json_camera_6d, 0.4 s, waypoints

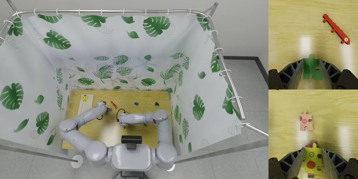R -89 313 1407, 0 28 96, 100 1 0, 31. L -282 217 1445, -1 22 98, 100 0 1, 29. Camera 1407, 0 -50 -87
{"right": {"position": [-0.089, 0.313, 1.407], "rotation": [0.009, -0.961, 0.275, 1.000, 0.009, 0.001], "gripper": 0.031}, "left": {"position": [-0.282, 0.217, 1.445], "rotation": [-0.007, -0.976, 0.218, 1.000, -0.004, 0.012], "gripper": 0.029}}

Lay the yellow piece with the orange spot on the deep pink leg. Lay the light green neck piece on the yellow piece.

{"right": {"position": [-0.090, 0.317, 1.411], "rotation": [0.005, -0.961, 0.278, 1.000, 0.006, 0.002], "gripper": 0.045}, "left": {"position": [-0.282, 0.217, 1.444], "rotation": [-0.007, -0.976, 0.217, 1.000, -0.005, 0.012], "gripper": 0.022}}
